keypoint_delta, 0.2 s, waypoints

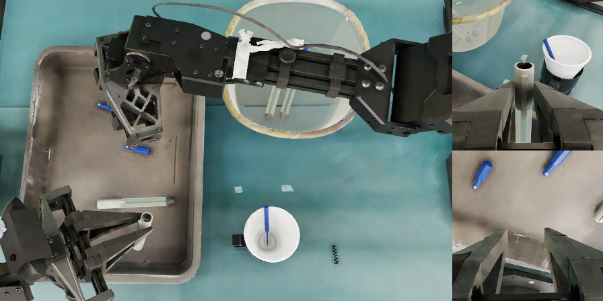R -160 692 245, -31 95 -5, 37 7 -93, 30. L -109 634 72, 85 34 40, 45 -11 -88, 14. Camera 812, 0 97 26, 100 0 0

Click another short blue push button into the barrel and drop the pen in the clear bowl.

R491516516501497521489500508 L500500500494502512506499488
